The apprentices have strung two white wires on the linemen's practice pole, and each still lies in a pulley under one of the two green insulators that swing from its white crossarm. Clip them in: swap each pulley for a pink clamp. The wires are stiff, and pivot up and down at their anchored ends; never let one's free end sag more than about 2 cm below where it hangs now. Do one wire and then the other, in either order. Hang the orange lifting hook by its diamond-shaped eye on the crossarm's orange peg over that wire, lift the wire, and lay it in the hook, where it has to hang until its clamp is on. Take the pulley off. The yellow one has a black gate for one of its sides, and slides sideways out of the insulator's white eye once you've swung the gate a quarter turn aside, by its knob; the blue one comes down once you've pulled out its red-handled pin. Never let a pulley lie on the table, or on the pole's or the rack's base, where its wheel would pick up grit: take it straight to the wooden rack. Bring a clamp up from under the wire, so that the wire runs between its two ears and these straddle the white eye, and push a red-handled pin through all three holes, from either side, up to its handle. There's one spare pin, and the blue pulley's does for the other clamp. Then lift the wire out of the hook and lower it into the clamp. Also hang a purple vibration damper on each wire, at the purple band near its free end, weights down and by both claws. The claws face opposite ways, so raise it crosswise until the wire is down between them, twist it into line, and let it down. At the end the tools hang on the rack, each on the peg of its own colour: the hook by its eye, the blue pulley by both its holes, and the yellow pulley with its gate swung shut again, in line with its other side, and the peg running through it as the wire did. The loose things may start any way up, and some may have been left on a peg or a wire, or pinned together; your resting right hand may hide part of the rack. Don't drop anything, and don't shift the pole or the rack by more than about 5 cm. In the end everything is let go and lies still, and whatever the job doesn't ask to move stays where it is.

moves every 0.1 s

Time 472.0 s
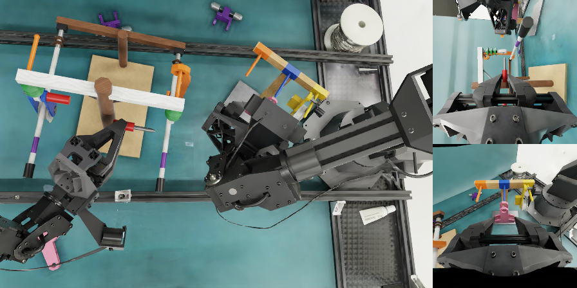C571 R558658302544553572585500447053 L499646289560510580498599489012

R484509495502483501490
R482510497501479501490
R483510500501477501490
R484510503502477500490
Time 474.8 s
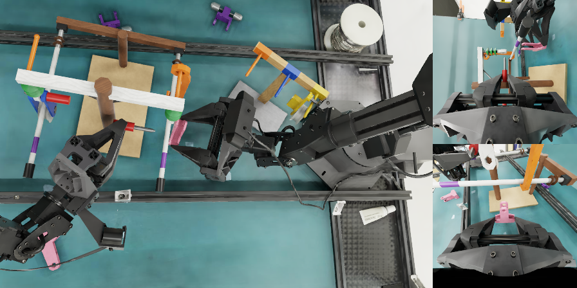C571 R522675295413546518522504597053 L499646289560510580498599489012

R491497493503485498490
R489495499502492499490
R487492502
R488492503
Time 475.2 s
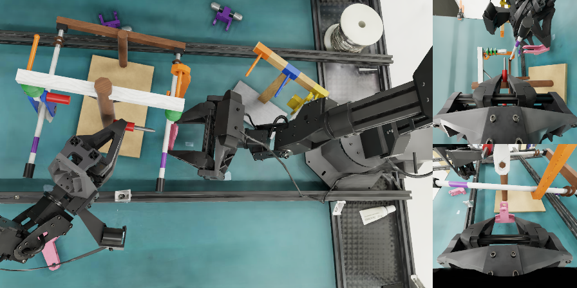C571 R519675293412547509511502599053 L499646289560510580498599489012

R491486503
R493481503
R495484504
R497490505
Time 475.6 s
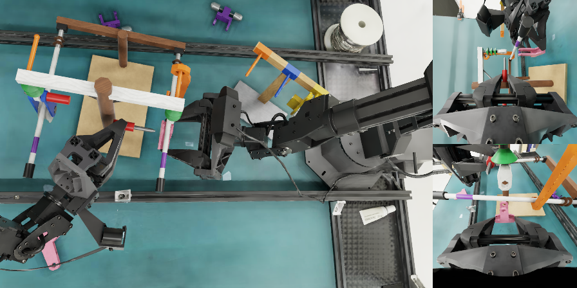C571 R516671293412547509511502599053 L499646289560510580498599489012

R499495505
R499495505
R499496504
R499496504
R499496504
R499496504
R499496504
R499496504
R499497503
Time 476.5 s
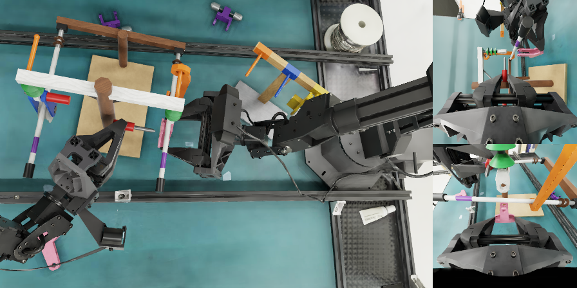C571 R516670294412547509512502599053 L499646289560510580498599489012

R499498502
hold
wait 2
R500497501500499500490 L502500506
R500494500 L504501513
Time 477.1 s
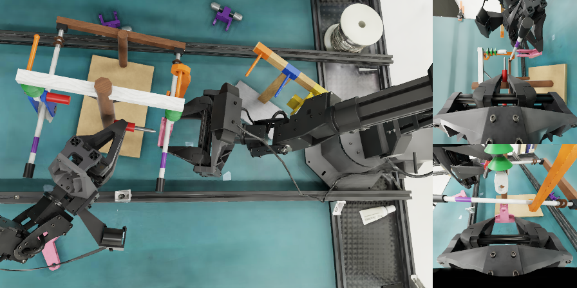C571 R516670294412547509512502599053 L499646289560510579498599489012

R500495500 L503501512
R500493499 L502501515
R500493500 L502500514
R499492500 L502500514
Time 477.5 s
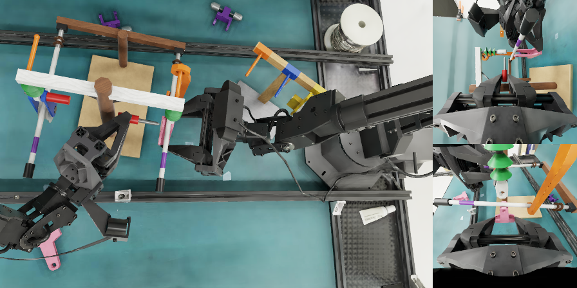C571 R516667294412547509511502599053 L500646293560510579498599490012

R500495499 L502499511
R500494500 L501499507
R500493500 L500499504
R501492499 L499499503
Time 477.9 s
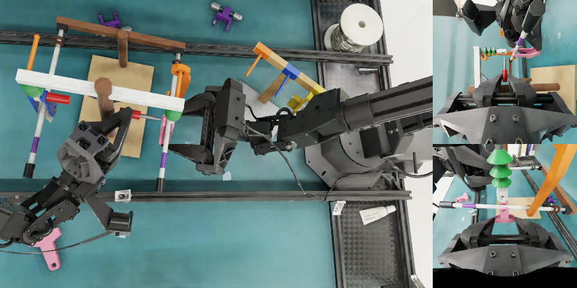C571 R516665294412547509511502599053 L501646295560510579498599490012

R500491499 L499499503
R500494500 L499499503
R500496499 L500499503
R500498499 L500498503
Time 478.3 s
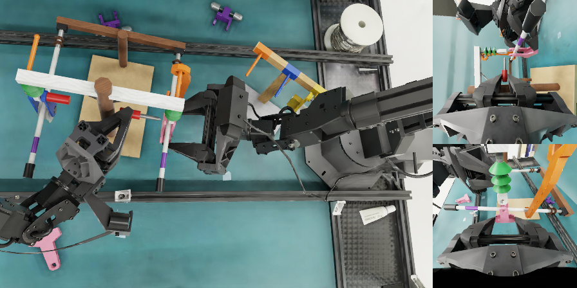C571 R517663294412547509511502599053 L501646295560510579498599489012

L500499503
L500499503
L500499503
L500499503
L500500503
hold
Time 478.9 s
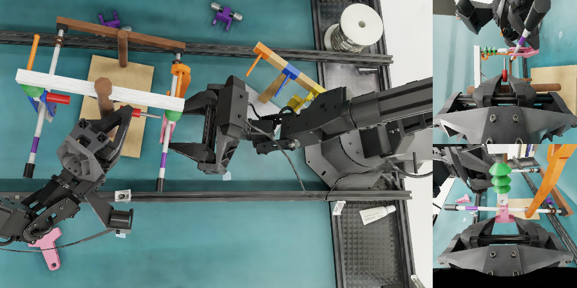C571 R517663294412547509511502599053 L501646295560510579498599489012

hold
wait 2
R500499499 L501500500
R500497499 L502500501
R500495499
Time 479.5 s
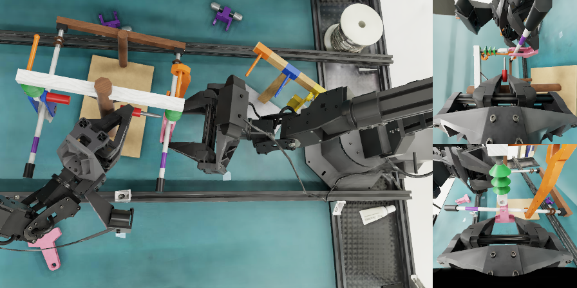C571 R517663294412547509511502599053 L501646296560510579498599489012

R500494499
R500493499
R500492499
R499493499
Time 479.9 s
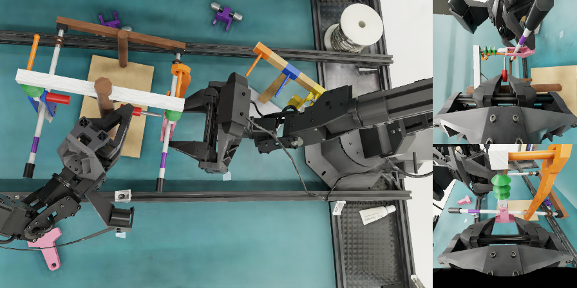C571 R517660294412547509511502599053 L501646296560510579498599489012

R500494499
R499493499
R500494499
R499496499
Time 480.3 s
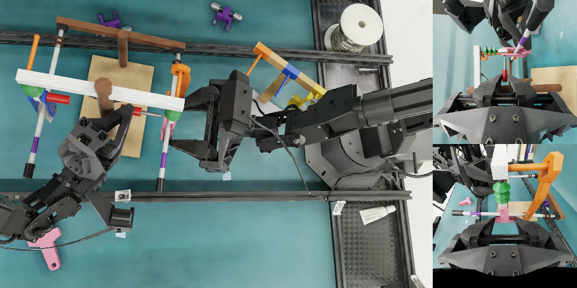C571 R517658294412547509511502599053 L501646296560510579499599489012

R500498499
hold
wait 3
L502501500
L503501500
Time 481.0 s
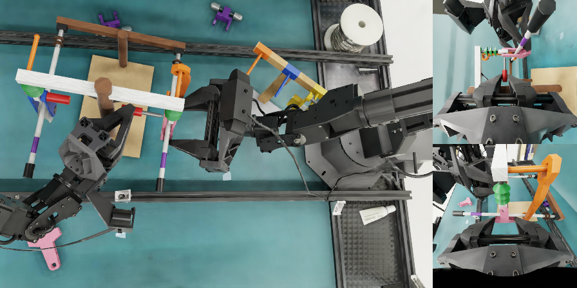C571 R517658294412546509511502599053 L502646296560510579499599489012

L505502500
L507502500
L506501501
L506501500
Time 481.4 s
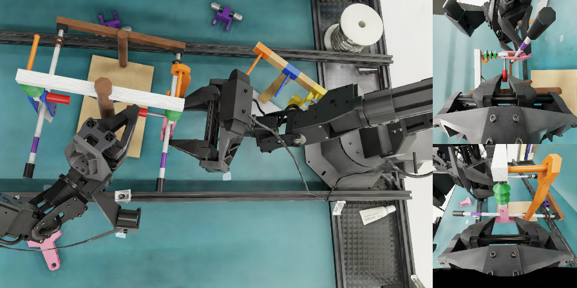C571 R517658294412547509511502599053 L504646295560510579499599489012

L507501499
L506502499
L506502499
L507501499
